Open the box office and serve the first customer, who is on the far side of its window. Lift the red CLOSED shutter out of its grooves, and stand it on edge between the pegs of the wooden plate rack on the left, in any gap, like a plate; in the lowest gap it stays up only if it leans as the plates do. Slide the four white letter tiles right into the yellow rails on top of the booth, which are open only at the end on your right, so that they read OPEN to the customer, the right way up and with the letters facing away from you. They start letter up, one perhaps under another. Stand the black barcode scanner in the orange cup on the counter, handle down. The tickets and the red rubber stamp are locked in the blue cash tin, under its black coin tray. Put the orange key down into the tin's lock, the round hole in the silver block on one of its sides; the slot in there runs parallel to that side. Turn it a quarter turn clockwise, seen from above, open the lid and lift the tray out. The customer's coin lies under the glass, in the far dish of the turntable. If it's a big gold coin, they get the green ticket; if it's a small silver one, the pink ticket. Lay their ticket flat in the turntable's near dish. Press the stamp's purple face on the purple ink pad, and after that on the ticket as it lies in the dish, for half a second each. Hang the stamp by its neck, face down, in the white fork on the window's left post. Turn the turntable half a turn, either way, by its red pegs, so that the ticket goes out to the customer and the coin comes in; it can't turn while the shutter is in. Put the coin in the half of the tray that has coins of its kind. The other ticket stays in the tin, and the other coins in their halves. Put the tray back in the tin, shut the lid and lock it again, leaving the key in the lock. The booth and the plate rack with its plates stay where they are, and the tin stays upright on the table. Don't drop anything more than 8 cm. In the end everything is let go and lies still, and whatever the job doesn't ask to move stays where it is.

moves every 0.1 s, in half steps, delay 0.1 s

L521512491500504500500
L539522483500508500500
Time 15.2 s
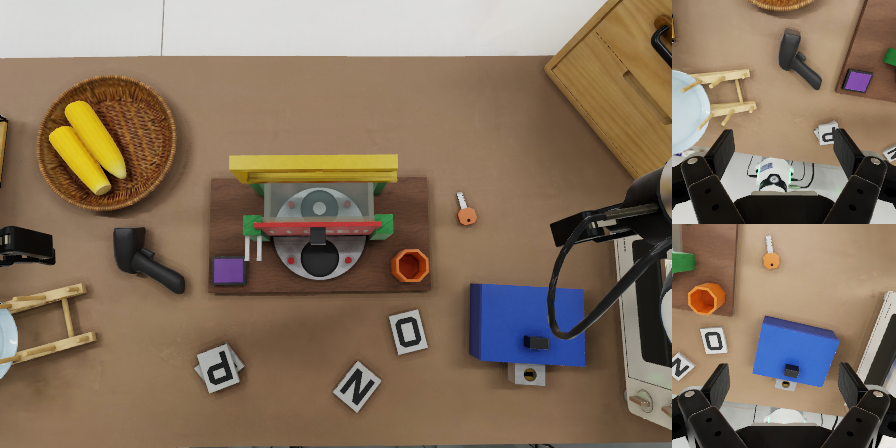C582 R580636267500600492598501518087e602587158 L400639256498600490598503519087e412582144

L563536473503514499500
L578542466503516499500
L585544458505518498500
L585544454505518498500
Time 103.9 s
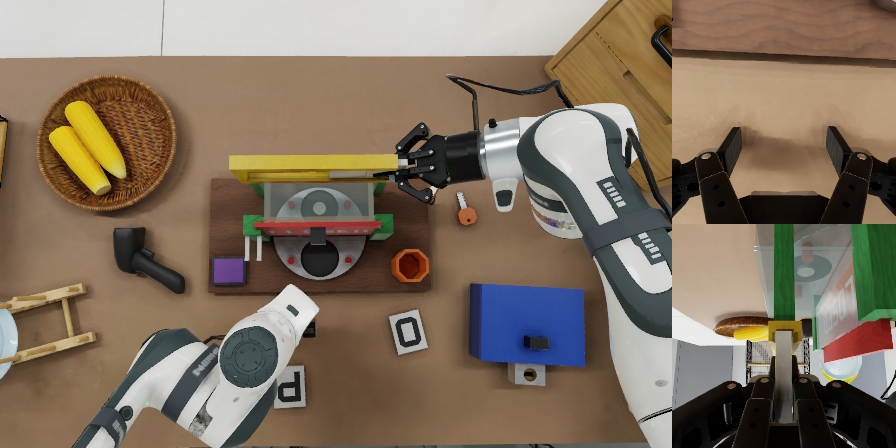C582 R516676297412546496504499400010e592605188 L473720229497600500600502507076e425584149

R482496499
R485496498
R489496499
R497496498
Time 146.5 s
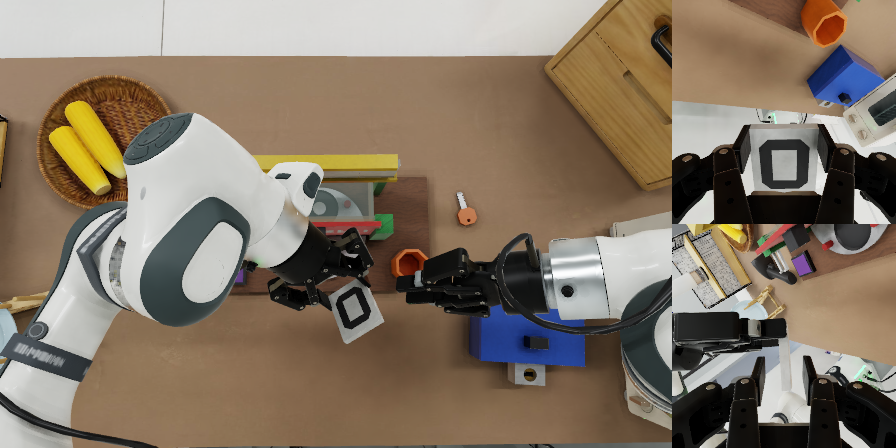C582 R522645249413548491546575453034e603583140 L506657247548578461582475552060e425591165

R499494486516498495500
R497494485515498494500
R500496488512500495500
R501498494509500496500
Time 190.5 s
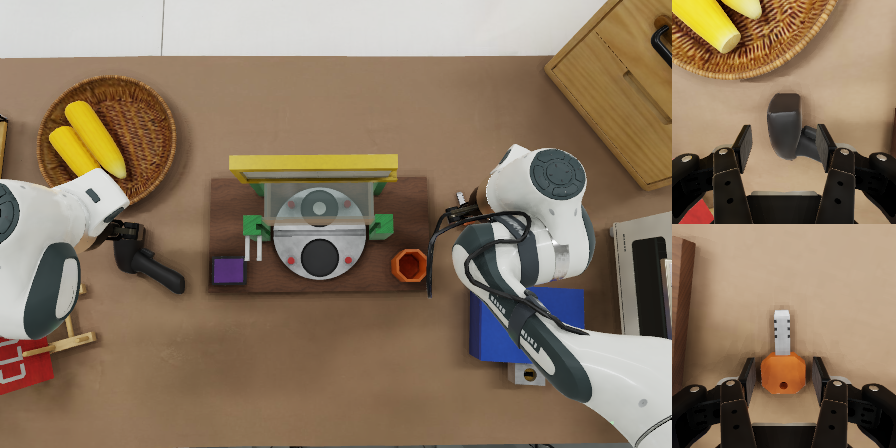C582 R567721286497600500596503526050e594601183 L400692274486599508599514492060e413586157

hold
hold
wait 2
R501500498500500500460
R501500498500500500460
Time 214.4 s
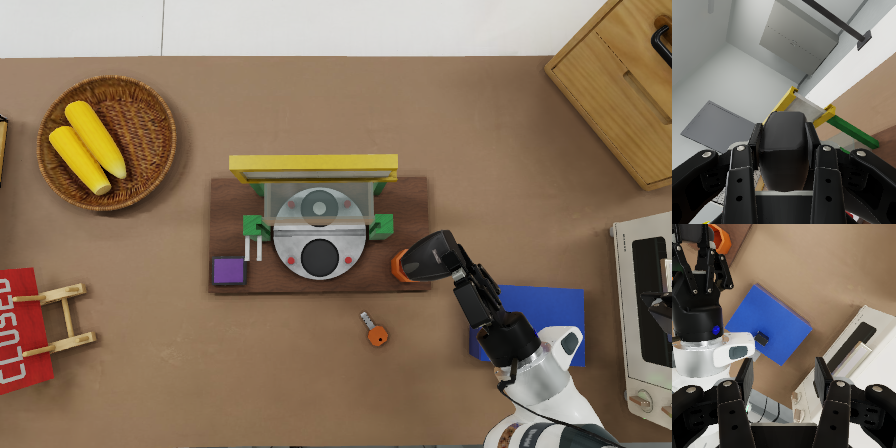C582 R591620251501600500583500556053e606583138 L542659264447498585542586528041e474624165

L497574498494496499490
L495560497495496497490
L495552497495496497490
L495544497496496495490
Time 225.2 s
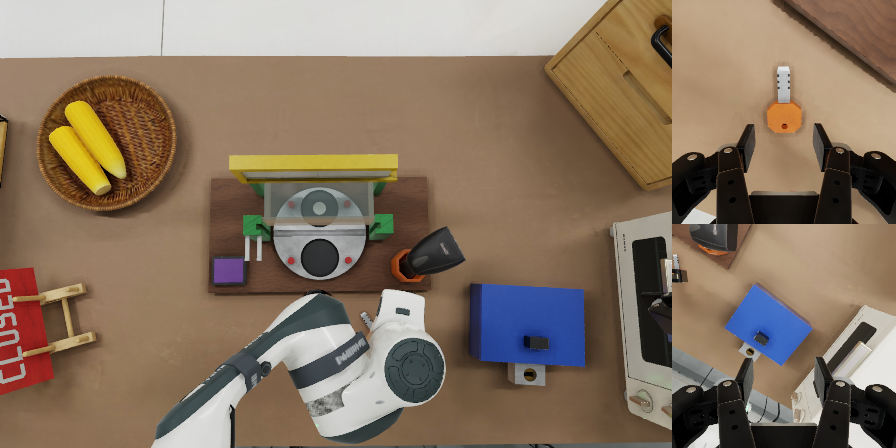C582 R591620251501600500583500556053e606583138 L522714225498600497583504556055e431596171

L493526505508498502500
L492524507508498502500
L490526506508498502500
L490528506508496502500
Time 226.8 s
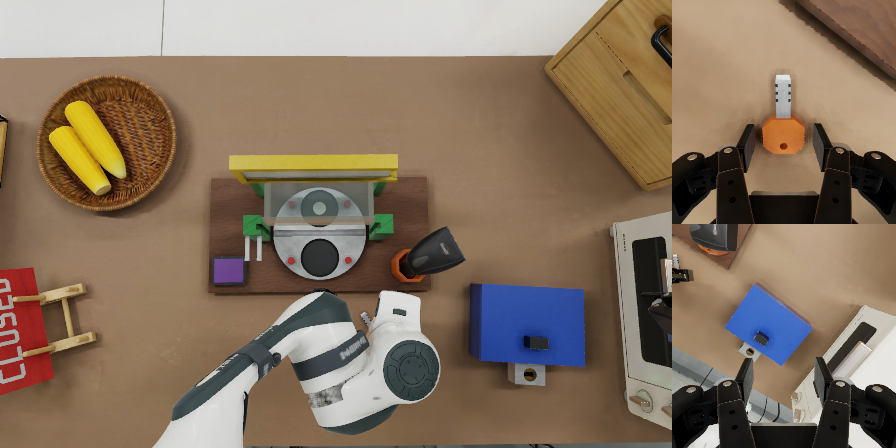C582 R591620251501600500583500556053e606583138 L521721225497600499582503557055e432598174

L497494501
L497494501
L497496498
hold
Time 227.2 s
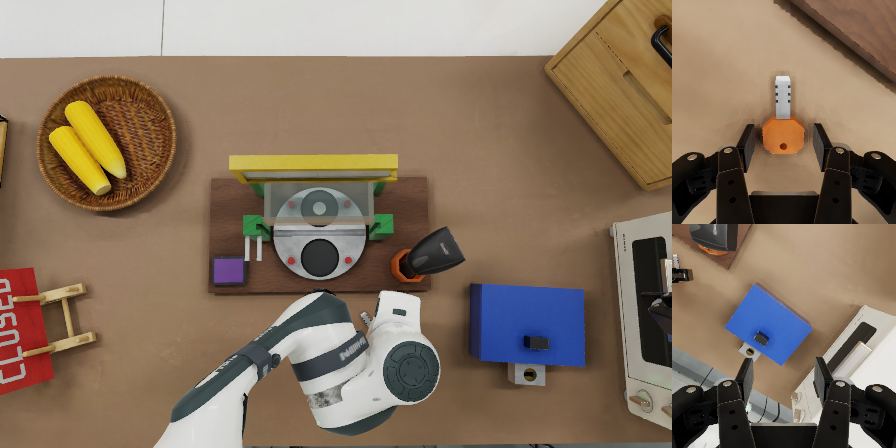C582 R591620251501600500583500556053e606583138 L521720226497600500582503557055e432597174

hold
hold
hold
hold
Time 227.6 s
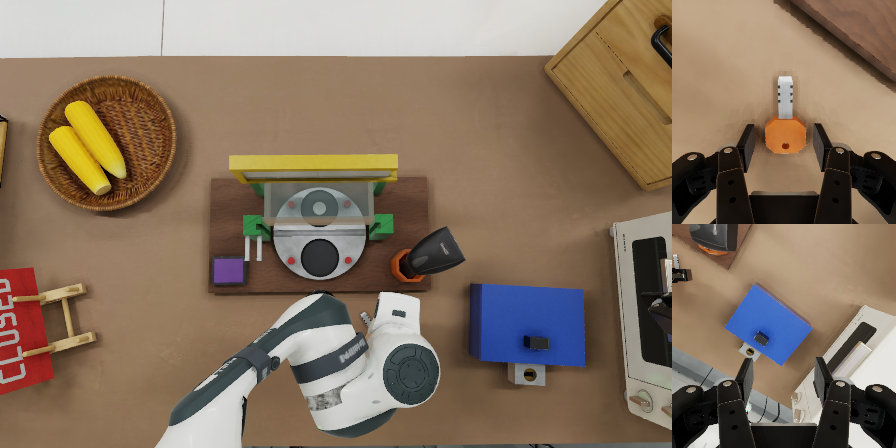C582 R591620251501600500583500556053e606583138 L520720225496600501582503557055e432597173

L502502501498500499460
L502500501498500499460
L503500499498500499460
L503500499498500499462
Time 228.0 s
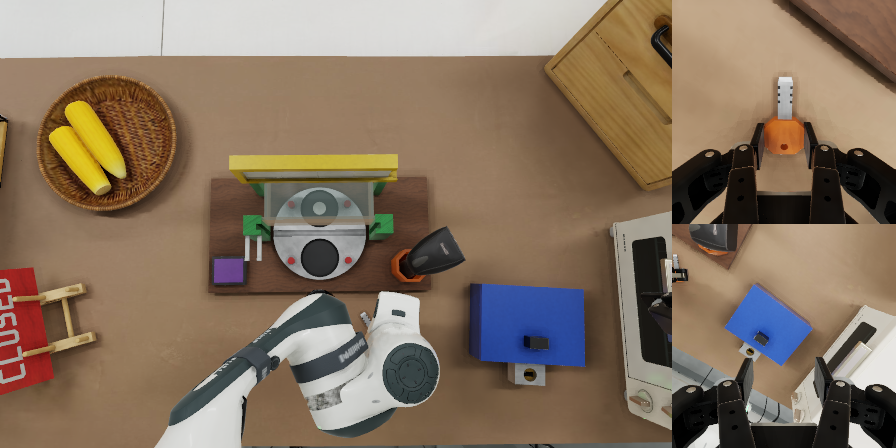C582 R591620251501600500583500556053e606583138 L520720225496600501582503557036e432597173

L503500499498500499464
L503500499498500499464
L503500499498500499464
hold
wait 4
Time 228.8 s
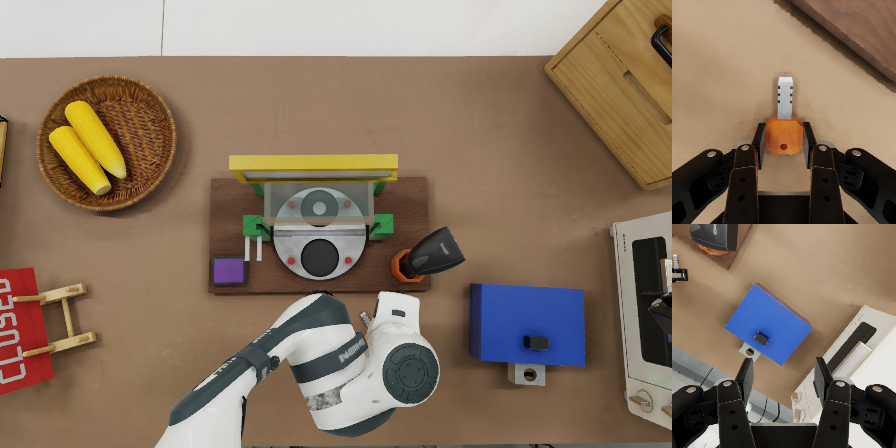C582 R591620251501600500583500556053e606583138 L520720225496600500582503557036e432597173

hold
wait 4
R476504498499504506500 L502478501
R455510495497506510500 L502456501
R428516494496510516500 L495432502501498498490
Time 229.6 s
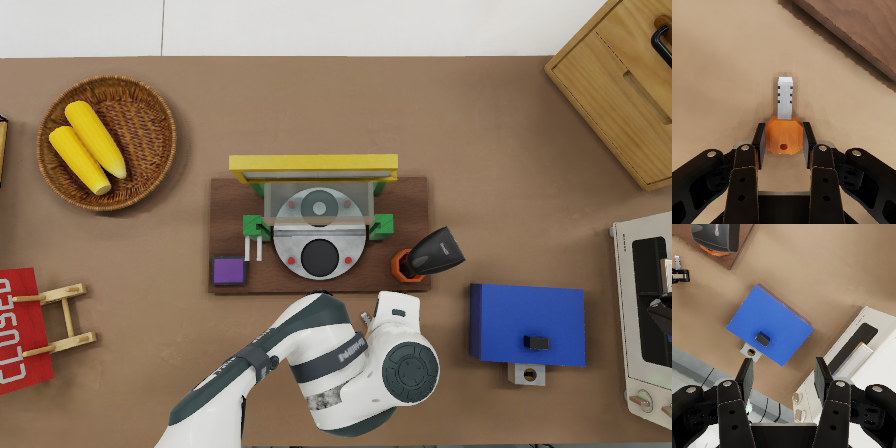C582 R589620251498600499583502556053e606583138 L521719225498600499582502557036e431596172

R413522493494514519500 L483414502500496500490
R407524494492514518500 L472408501501494503490
R406526496491516520496 L455412503498488499490
R403526497491516520500 L442422502497482496490
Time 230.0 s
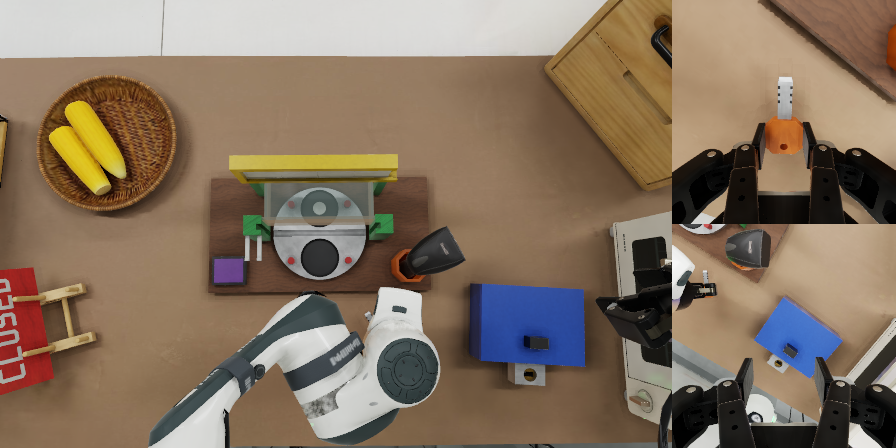C582 R576623249488599496585512552053e605583138 L522708227502600498580499559036e429593167

R401526498493516521500 L430432502495478493490
R398526494491516520500 L418444500495474493490
R396526493491516520500 L414450498495472493490
R397526491491516520500 L414454498495472493490
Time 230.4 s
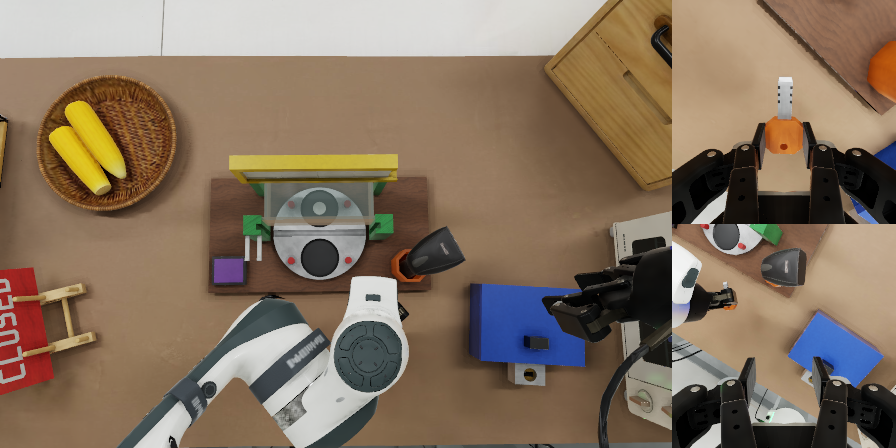C582 R562626248477597493586524546049e604583139 L515698229511599494572496569036e426588159

R398526494491516520500 L417456497496472491490
R399528492491516520500 L417456497496472491490
R399526492491516520500 L415458496495472493490
R397526491490516522493 L415458496495472493490
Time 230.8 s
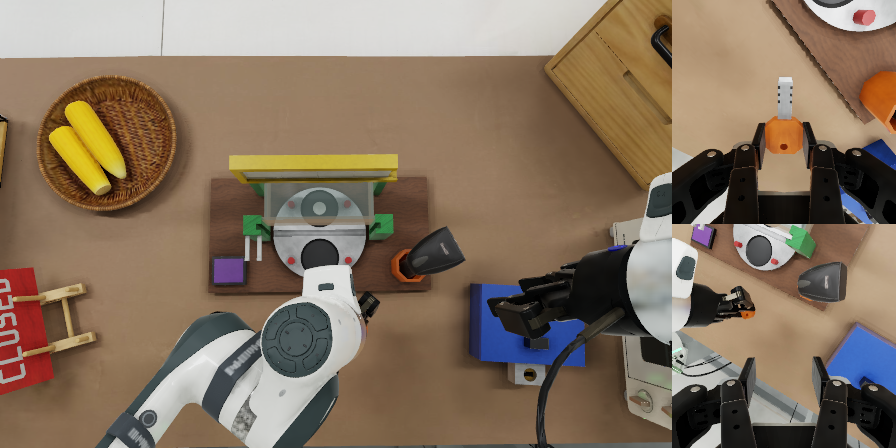C582 R547630247466593491585535540049e603583139 L507691232521597493561493579036e425584148

R397526491490516522493 L415458496495472493490
R400526490490516522494 L416458495493472492490
R398528489491516520500 L417458493493472492490
R398526489489516519500 L420458492491472491490
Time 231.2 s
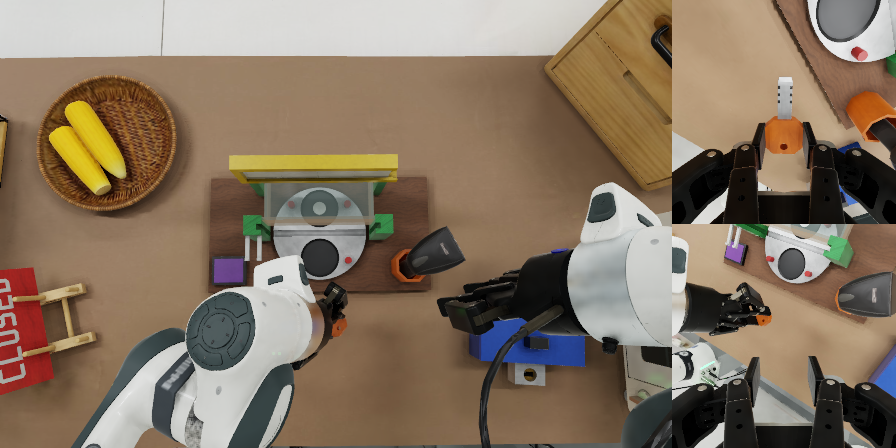C582 R533633246454588490582546533043e602583140 L498683234530595493548491587036e426583139

R398526489489516519500 L422460491491472491490
R398526489488516521500 L423460490490472490490
R398526489488516521500 L425460491491470488490
R398526489488516521500 L425462491491472488490
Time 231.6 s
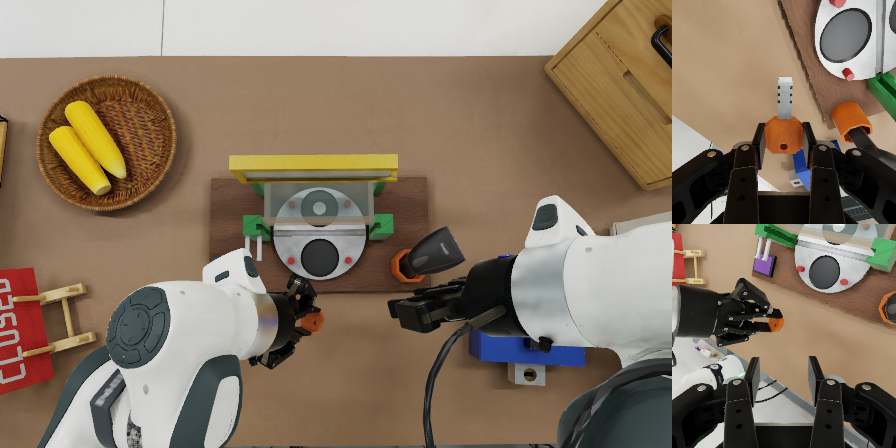C582 R518636245444582490578557525043e601583140 L489676237539592495534491594036e426582132

R398526489488516521494 L428462490491472488490
R397526488488514521494 L428462490489472487490
R397526488489514519495 L431462489489472487490
R397526488489514519500 L431464489487472486490
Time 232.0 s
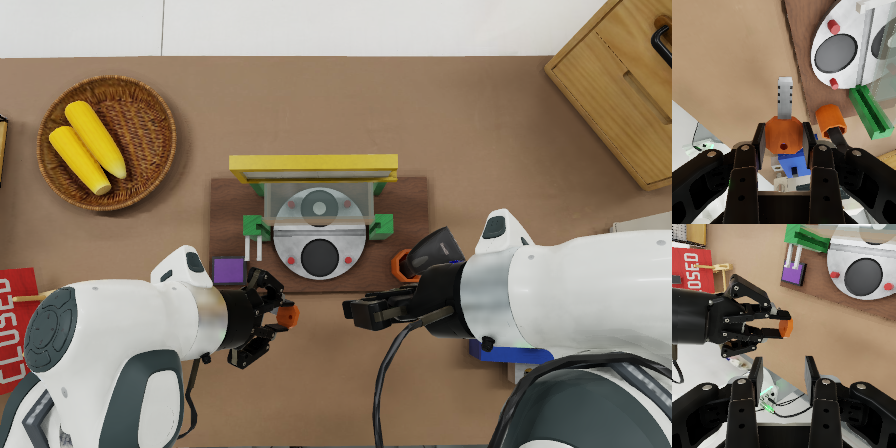C582 R504639244434575491573566518037e599584142 L480669239547588498519492598036e425582127

R401524489489514519500 L435466489487472486490
R410522489490512517500 L442470486488474489490
R427518491491510516500 L453478485489478491490
R438516493493510512500 L460482482488480493490
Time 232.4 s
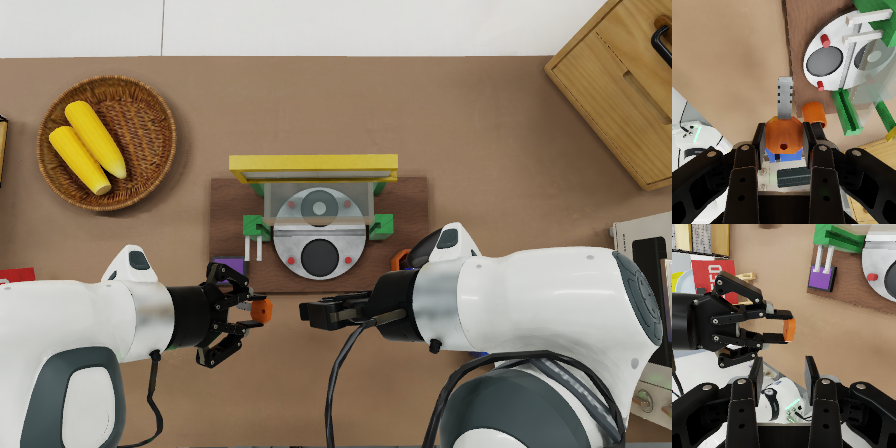C582 R491643243427567492567574511037e597584143 L471663241555584502507493599036e425582124

R448512494494508510500 L467486482488480493490
R454510493495506509500 L469488481487482495490
R461508492496504507500 L472492480489484496490
R465508492497502505500 L477494480490486497490
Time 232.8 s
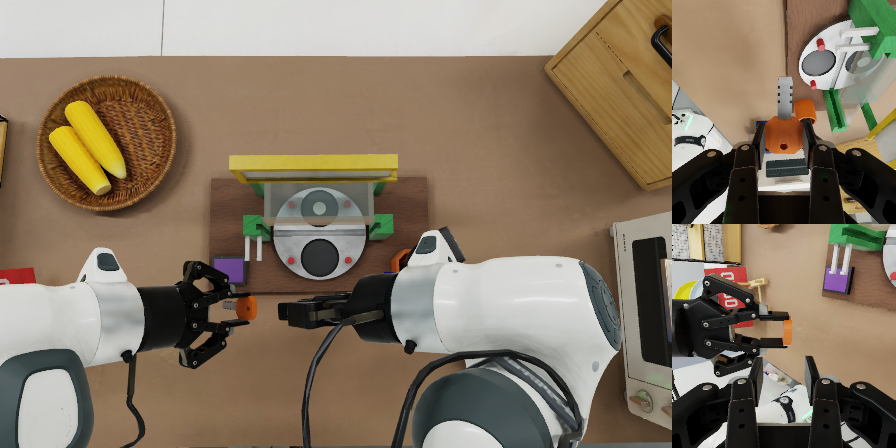C582 R485644242423564494564577507037e596584145 L468660242558582504501495600036e425582122

R467508493497502505500 L478496481490488497490
R467508493497502505500 L479498479489490499490
R467508493 L479498479489490499490
R470508492498500503500 L481498480489490499490
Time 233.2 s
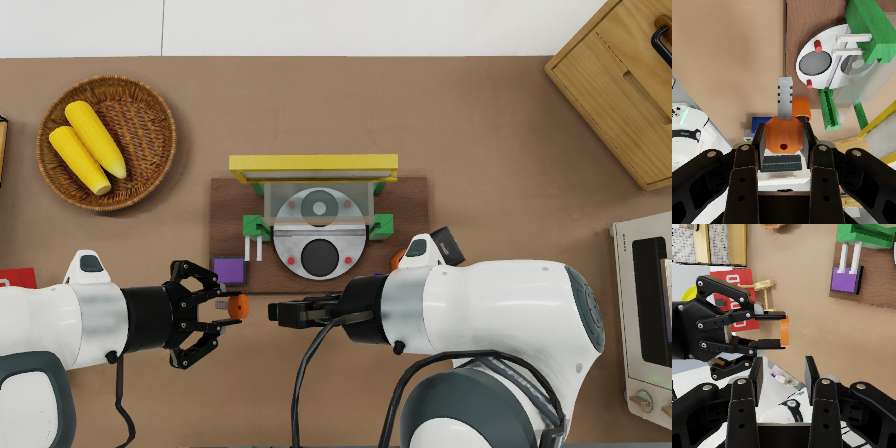C582 R482644242422562494562579505037e595584145 L465658242559580505497496600036e424582121

R476506494 L486500481489492499490
R482504495 L491504479491494500490
R486504497 L494506478491494500490
R486502497 L494508478493496501490
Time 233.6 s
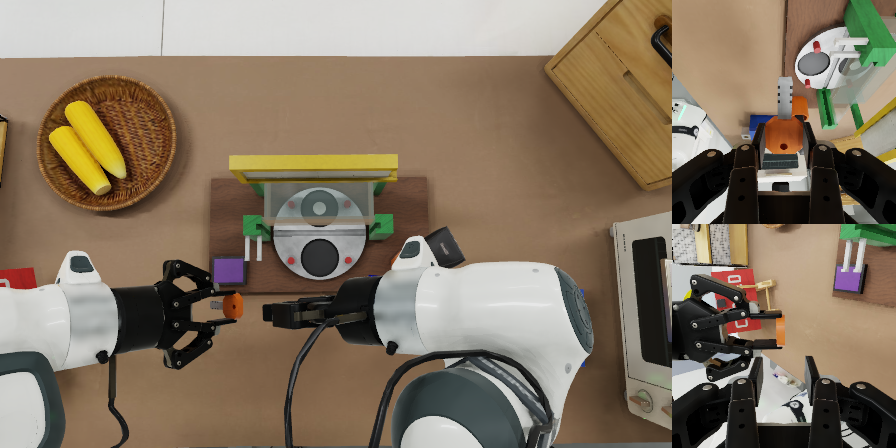C582 R481645242421561494561579504037e595585146 L464657243560580506494497600036e424582121

R488502498 L494508478492496502490
R491502500 L495506481495496502490
R495500502 L496504486
R498498503 L498504492
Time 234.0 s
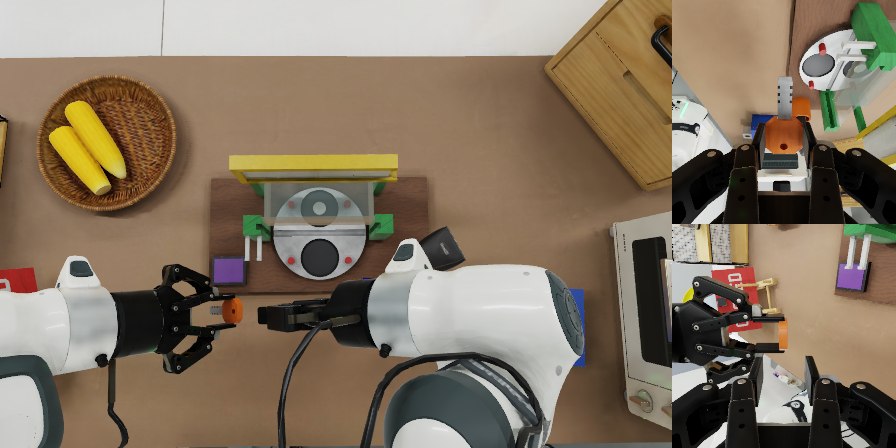C582 R479646241421561494561579504037e594585146 L464658241560580505493500600036e425582120

R500496504 L497502496
R501496503
hold
hold
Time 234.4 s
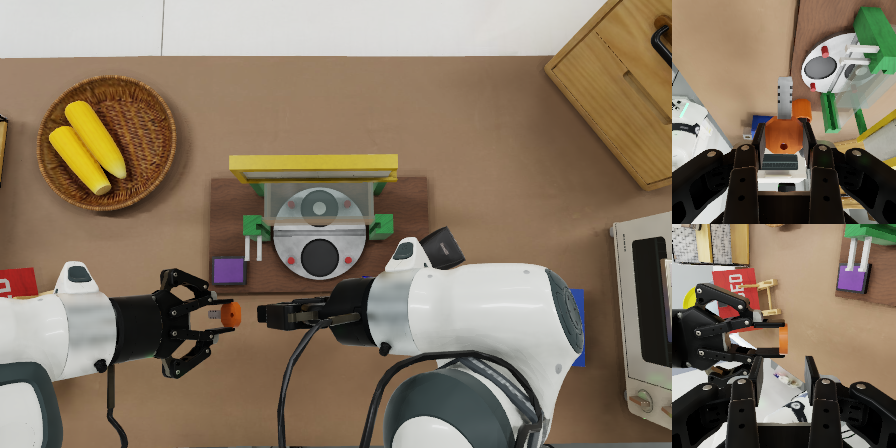C582 R479645241421561494561579504037e594585147 L463658240560580505492500600036e425583119

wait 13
R488510498
R472522496
R450538495
R437548497
R442544502
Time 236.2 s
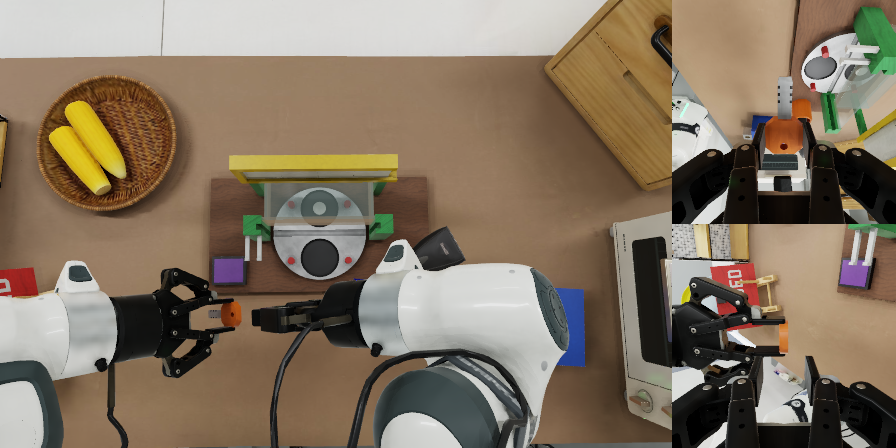C582 R475649239421561492561579504037e593585149 L463658240560580505492500600035e425583119

R444538506
R454530509
R458524509504504500500
R463520509504504500500
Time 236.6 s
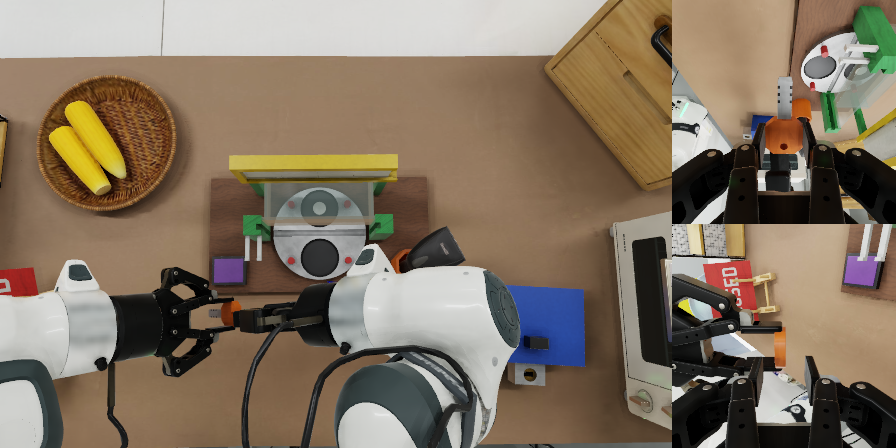C582 R468655239421561491561579504037e589587152 L463658240560580505492500600035e425583119

R473512508
R476510507
R477508508
R478510506
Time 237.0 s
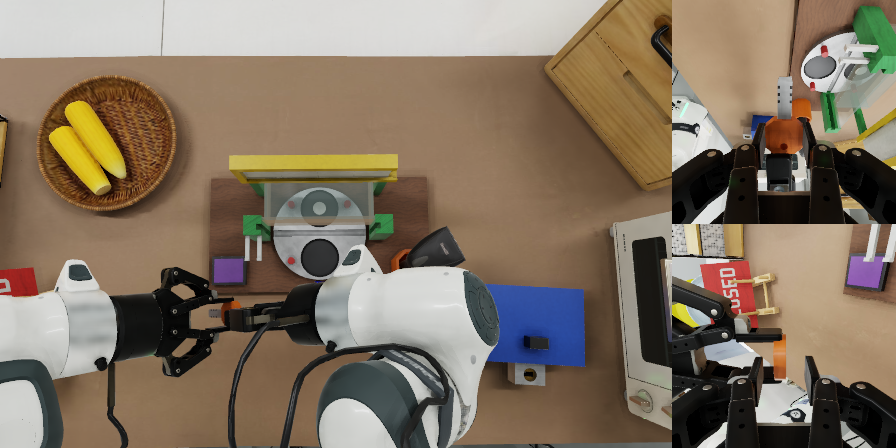C582 R465657239421561491561579504037e587588155 L463658240560580505492500600035e425583119

R478510506
R476512505
R480508507
R484504507
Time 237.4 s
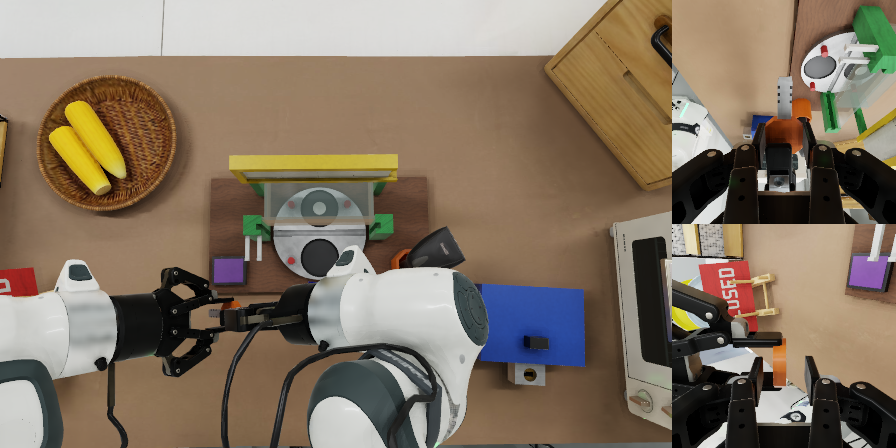C582 R463659239421561491561579504037e587588156 L463658240560580505492500600035e425583119

R489502508
R492500507
R492498507
R493498505
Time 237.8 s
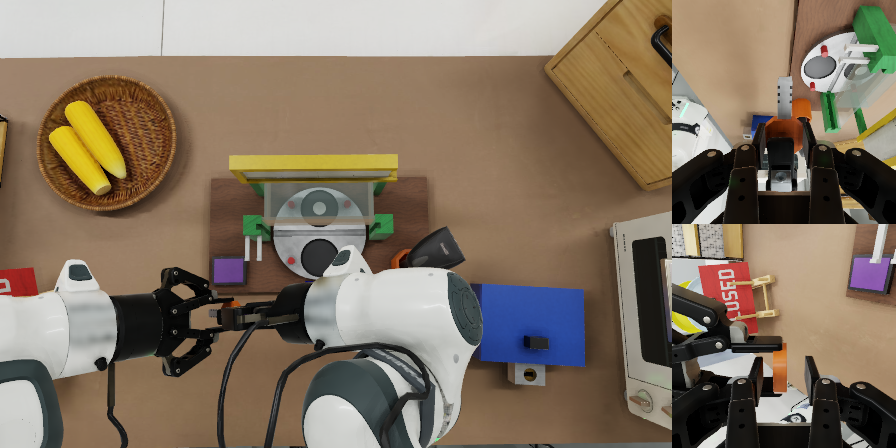C582 R462659239421561492561579504037e586588156 L463658240560580505492500600035e425583119

R496500503
hold
hold
hold
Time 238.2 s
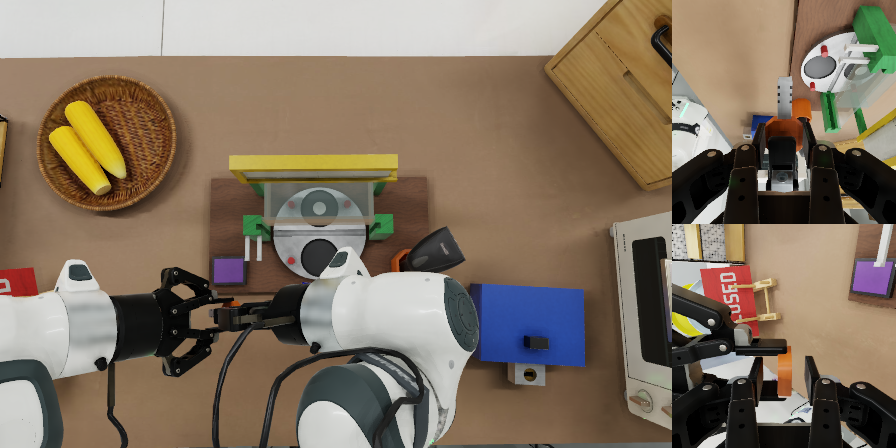C582 R461659239421561494561579505037e586589156 L463658240560580505492500600035e425583119

hold
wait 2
R502500501498500499463
R503500499498500499462
R501500498498500499463
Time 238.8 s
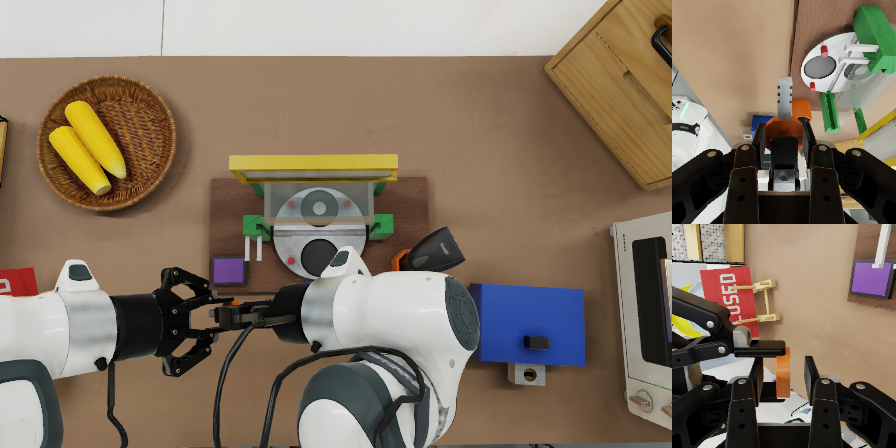C582 R461659240421561494561579505021e586589156 L463658240560580505492500600035e425583119

R501500498498500499479
R501500498498500499489
R501500498498500499489
R501500498498500499489
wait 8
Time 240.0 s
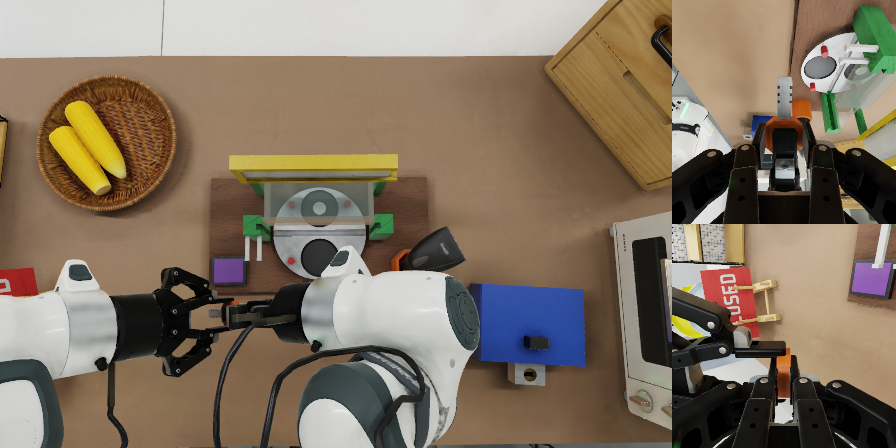C582 R461659240421561494561579504011e586589156 L463658240560580505492500600035e425583119

L500500500499500502518
L500500500500500500518
L500500500500500500518
L500500500500500500512
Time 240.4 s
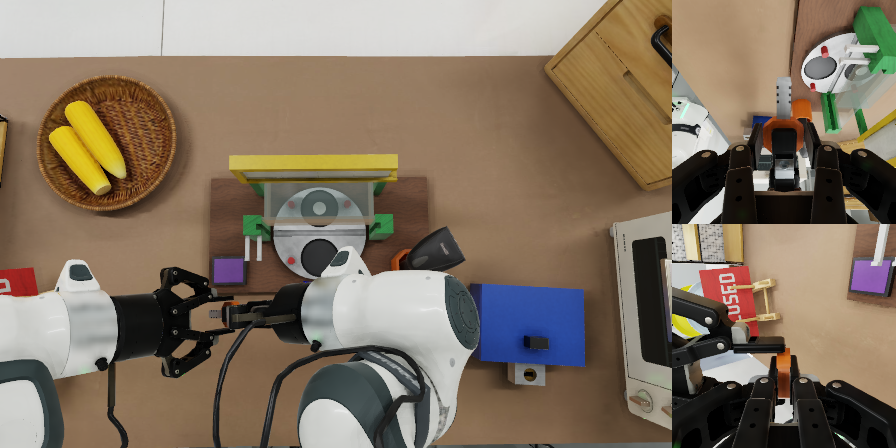C582 R461659239421561493561579503011e586589156 L463658240560580504493500600053e425583119

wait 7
L488482500
L476466498
R524506495506492497490 L458442497
R547510489509486491490 L448426491
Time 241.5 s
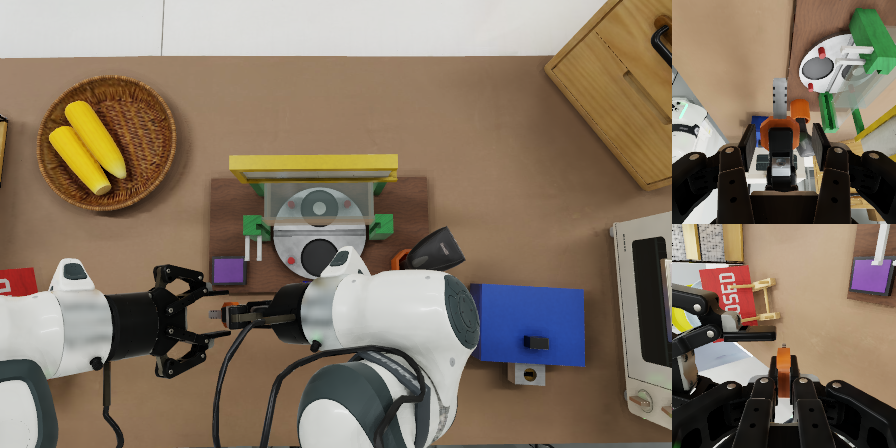C582 R461659240421562493561579504011e586589156 L461656241559580505492499600053e425583119

R546510487507486492490 L460438489
R567512478509480489490 L466442488
R583514470510476487490 L471448486
R595516466511474483490 L469448485
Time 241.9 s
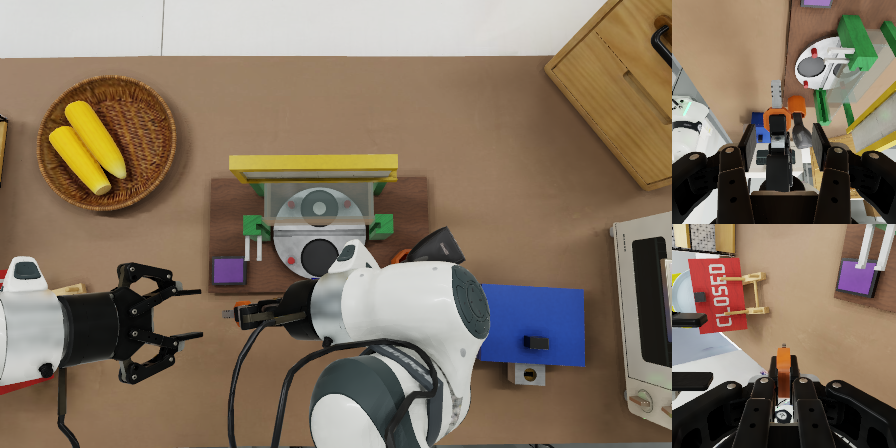C582 R467661239425565490564576512011e587588156 L455648241560580506492498600053e425583118

R605516462513472484490 L477460487
R609516460514470483490 L488472489
R607518459513470484490 L498486487
R607518459513470484490 L502492488
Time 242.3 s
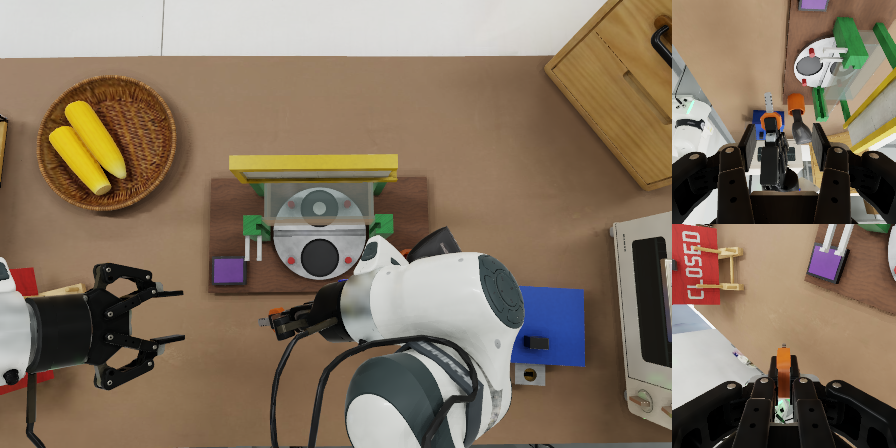C582 R480663237433572484568569525011e591586152 L451643241560580506493498600053e424583118

R606518458513468484490 L502494488
R603518459513470484490 L501494489
R605516460514470483490 L500492491
R605516460514468483490 L501494494
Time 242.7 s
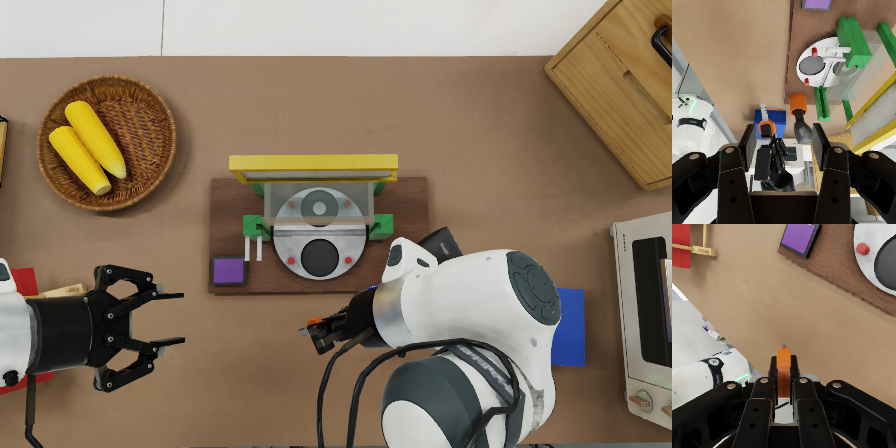C582 R496667233443580479569560541011e595585148 L451643240560580505493500600053e424583117

R603516459513468484490 L499496497
R603516459513468484490
R604516461515468485490
R601516462514470487490
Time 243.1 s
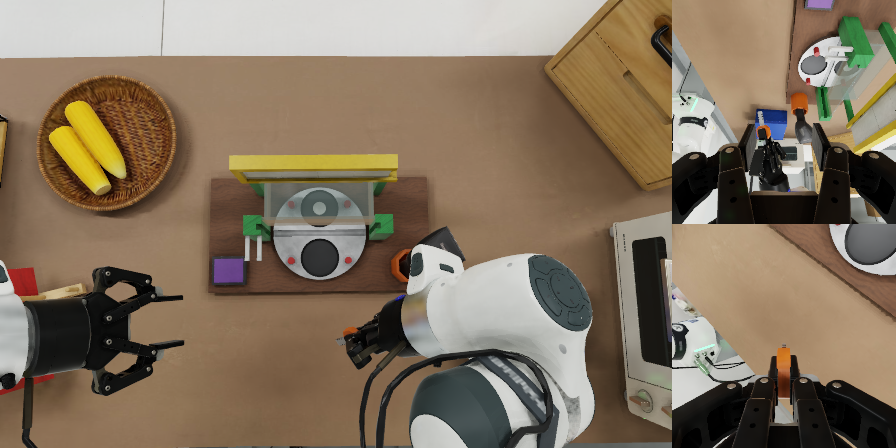C582 R510670229455586476567550556011e597584143 L451642239560580504492500600053e424583117

R602514461514470487490
R603514459512468486490
R600514460512468486490
R600514460513468484490
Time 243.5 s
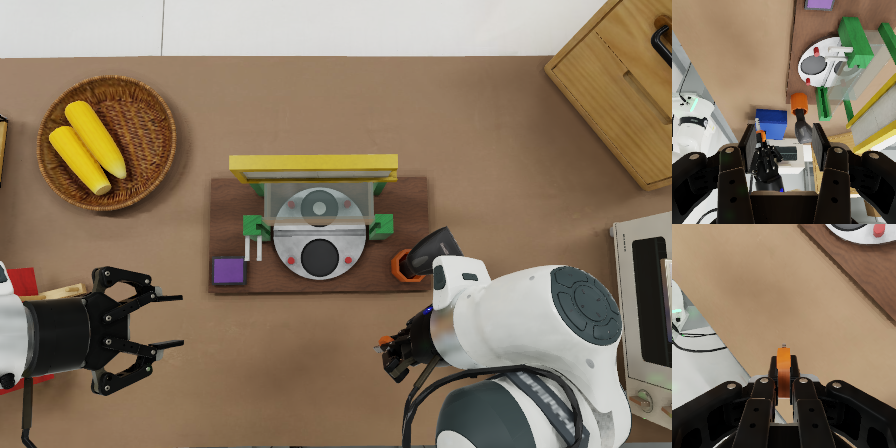C582 R523672226465590476562542566011e600583138 L451642239560580505492500600053e424583117

R599514461515468485490
R597514460514468487490
R599514461514468487490
R602514461514468487490
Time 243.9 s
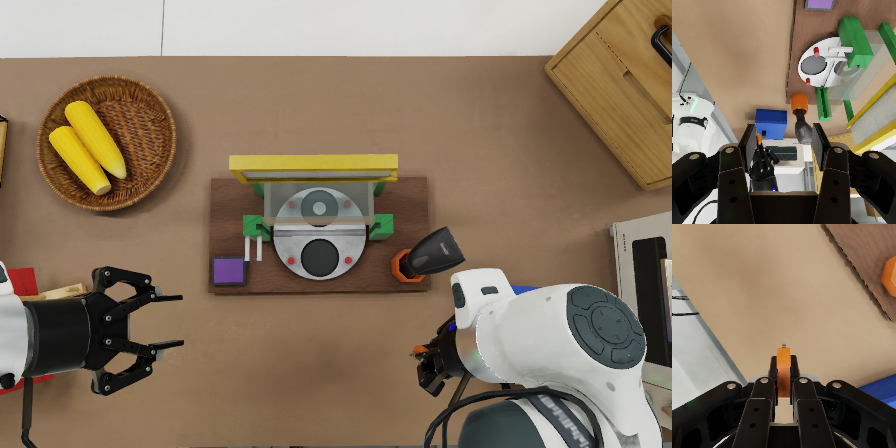C582 R538676222478595478553531579011e602583132 L451642239560580505492500600053e424583117

R599514461514468487490
R597514460514468487490
R597514460514468487490
R596514459514468487490
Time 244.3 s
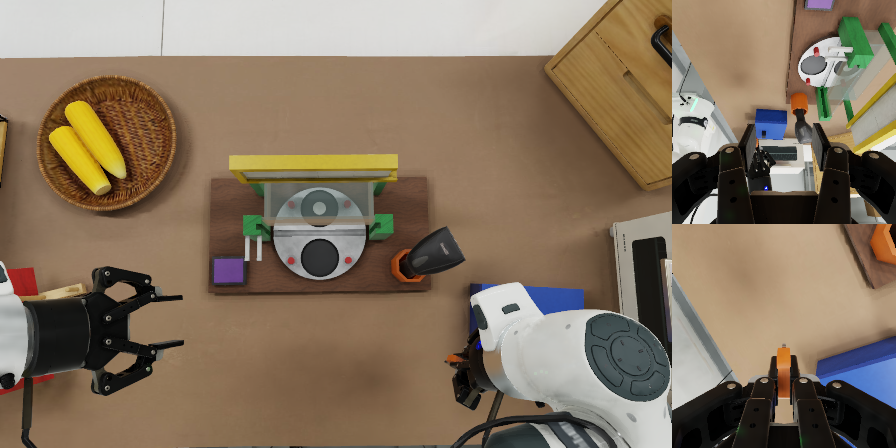C582 R553678219490598482543521588011e605584124 L451642239560580505492500600053e424583117

R597516460514468487490
R599516461514468487490
R596516464514468487490
R595516466516466488490
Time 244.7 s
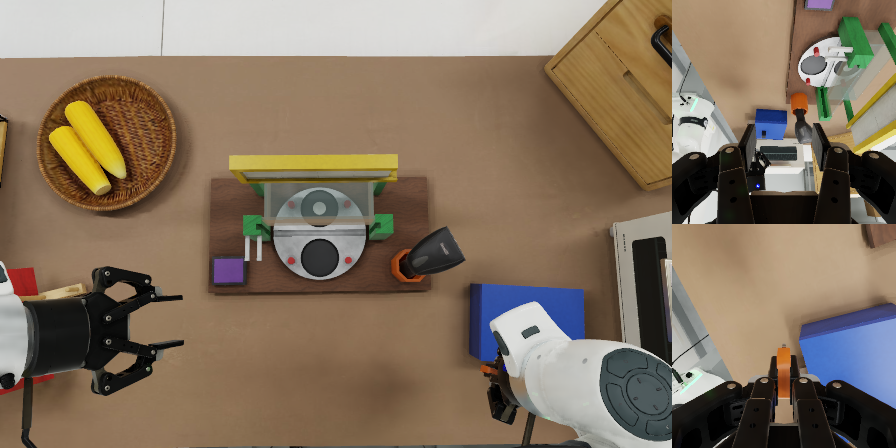C582 R567681215502599486531513594011e608585116 L451642239560580505492500600053e424583117

R594518467516466488490
R590518470517466491490
R581524474516470493490
R567528478515474494490
